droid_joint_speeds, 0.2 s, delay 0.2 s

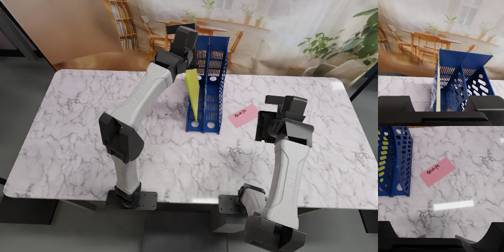R joints -17 57 67 -67 -7 -10, 198 -269 213, 56 -4 -83, -8 -100 -1, 50. L joints -28 107 114 -40 -17 -22, 467 13 302, 85 -12 -51, -4 -99 16, 26. Camera -150 -1 894, 49 1 -87, 4 -100 1

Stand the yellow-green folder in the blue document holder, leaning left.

[0.00, 0.00, 0.00, 0.00, 0.00, 0.00, 0.32, -0.04, -0.09, 0.39, -0.54, -0.04, -0.01, 0.39]
